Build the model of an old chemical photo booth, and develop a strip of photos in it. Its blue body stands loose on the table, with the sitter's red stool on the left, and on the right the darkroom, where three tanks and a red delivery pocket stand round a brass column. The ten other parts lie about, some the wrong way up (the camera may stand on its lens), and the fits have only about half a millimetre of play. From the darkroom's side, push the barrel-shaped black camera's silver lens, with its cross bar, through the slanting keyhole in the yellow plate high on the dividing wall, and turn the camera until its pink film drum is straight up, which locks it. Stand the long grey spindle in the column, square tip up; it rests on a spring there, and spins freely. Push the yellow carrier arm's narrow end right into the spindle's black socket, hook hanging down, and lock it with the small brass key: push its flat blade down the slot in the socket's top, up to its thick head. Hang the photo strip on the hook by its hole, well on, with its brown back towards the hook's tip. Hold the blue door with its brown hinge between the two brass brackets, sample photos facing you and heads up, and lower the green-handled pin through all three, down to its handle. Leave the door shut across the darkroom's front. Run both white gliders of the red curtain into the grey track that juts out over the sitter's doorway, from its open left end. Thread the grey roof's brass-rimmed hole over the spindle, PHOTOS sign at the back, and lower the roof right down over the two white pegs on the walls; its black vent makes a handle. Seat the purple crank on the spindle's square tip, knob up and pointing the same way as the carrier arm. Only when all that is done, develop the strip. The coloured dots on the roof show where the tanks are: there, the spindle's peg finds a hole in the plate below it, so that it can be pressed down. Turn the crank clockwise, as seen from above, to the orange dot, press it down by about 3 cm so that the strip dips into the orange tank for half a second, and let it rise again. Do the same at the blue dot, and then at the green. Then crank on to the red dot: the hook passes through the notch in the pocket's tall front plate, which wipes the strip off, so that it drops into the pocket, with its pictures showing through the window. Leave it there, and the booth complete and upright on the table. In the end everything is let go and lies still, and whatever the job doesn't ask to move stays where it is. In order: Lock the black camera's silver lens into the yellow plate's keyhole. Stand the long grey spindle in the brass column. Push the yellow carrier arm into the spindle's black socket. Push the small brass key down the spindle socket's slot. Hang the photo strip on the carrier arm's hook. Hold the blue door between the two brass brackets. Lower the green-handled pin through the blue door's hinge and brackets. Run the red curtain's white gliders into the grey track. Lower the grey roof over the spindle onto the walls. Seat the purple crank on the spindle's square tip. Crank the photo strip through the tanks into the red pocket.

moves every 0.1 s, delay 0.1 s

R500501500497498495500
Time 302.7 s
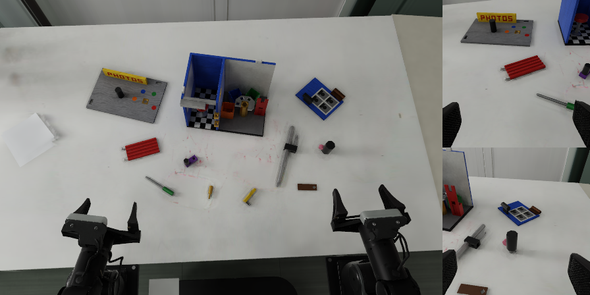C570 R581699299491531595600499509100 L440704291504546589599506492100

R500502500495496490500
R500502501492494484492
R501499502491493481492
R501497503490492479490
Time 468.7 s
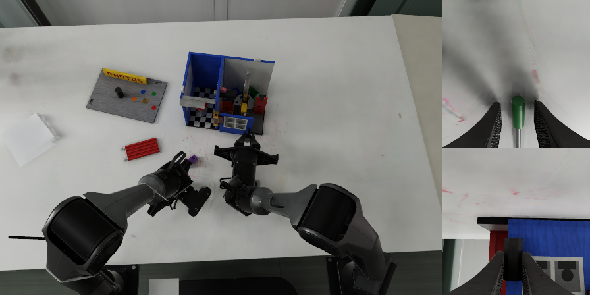C570 R521727344512551585401499515016 L468737306482598512445500417028

hold
hold
hold
hold
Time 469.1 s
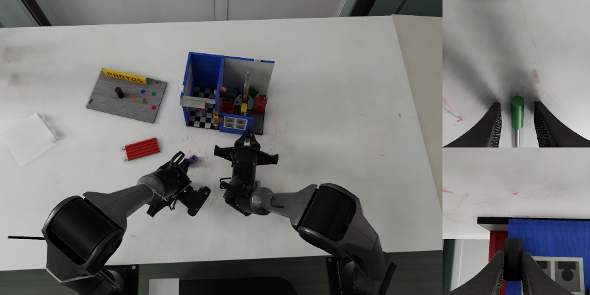C570 R521727344512551585401499515016 L467737306483598512446500416028

L500500500500499501472
L500500500500500501472
L500500500500500500486
L501499500500500500491
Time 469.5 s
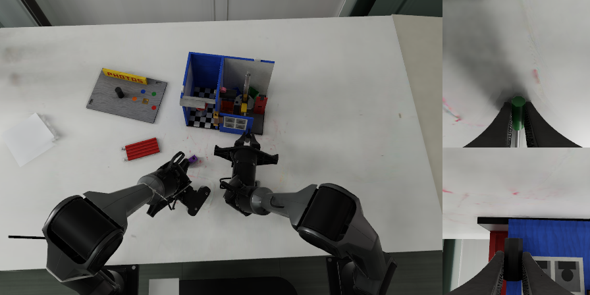C570 R521727344512551585401499515016 L467738306482598512446500416010

L501499500500500500491
L501500500500500500491
L500492499499501500491
L498485497
L499478499
L501473500
L508469506505498494491
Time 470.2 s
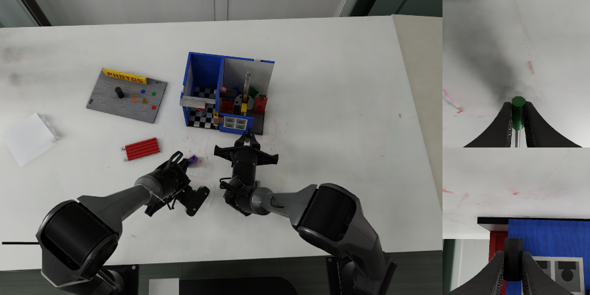C570 R521727344512551585401499515016 L467734306482598512445500417010

L514466511510497489491
L521460514514496484491
L525456516515495481491
L529452518515493479491
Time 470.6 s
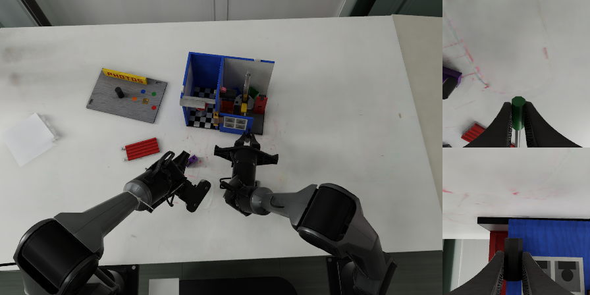C570 R521727344512551585401499515016 L470723309491597521447513416010

L532451519515493477491
L534452520514492476491
L535453520513492476491
L535453520512492476491
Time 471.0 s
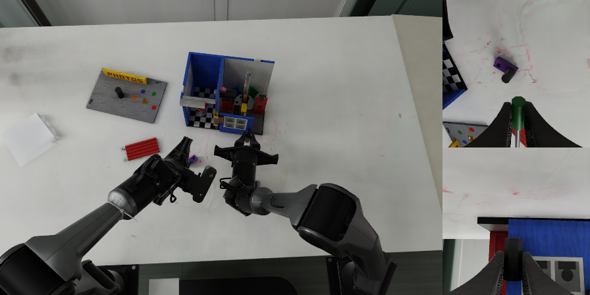C570 R521727344512551585401499515016 L479709315509592537458537417010

L534453520511492475491
L533453520510492474491
L533452519510491474491
L531454518509490473491
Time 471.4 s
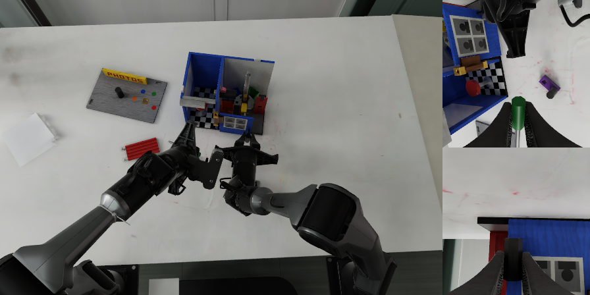C570 R521727344512551585401499515016 L488697321526583549475555420010

L530455517507490473491
L528460516505490473491
L526463515504490473491
L524470515502489473491
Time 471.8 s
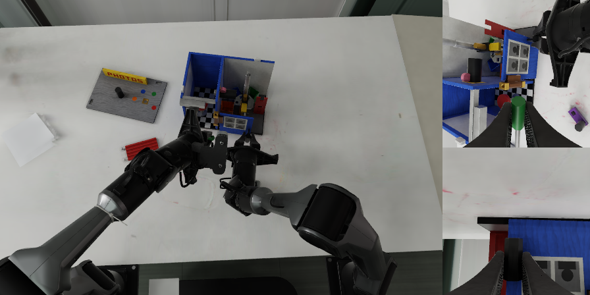C570 R521727344512551585401499515016 L496687327540571558498564423010

L522475515500488473491
L519482516499487474491
L516486516498487475491
L513490515497487475491
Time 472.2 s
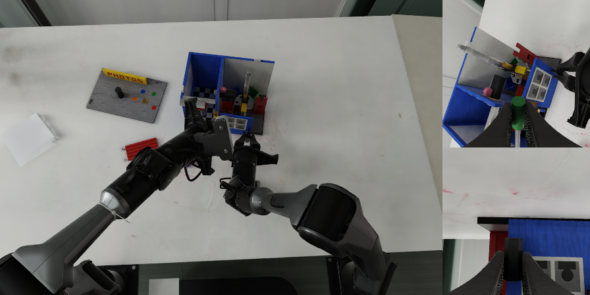C570 R521727344512551585401499515016 L502681332549559565524562425010

L511492514496487476491
L508494515496486476491
L505494516496486477491
L503494517496485477491
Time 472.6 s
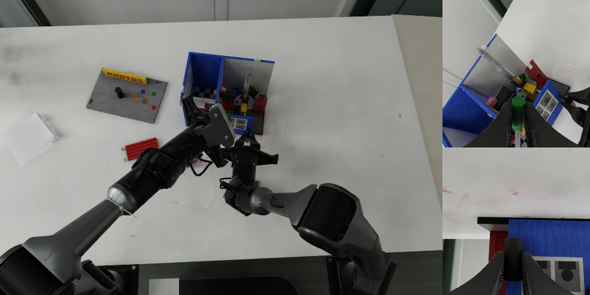C570 R521727344512551585401499515016 L505680336552549570548551429010

L501494517496485477491
L498494517497485477491
L496494517498485477491
L494496517498484477491
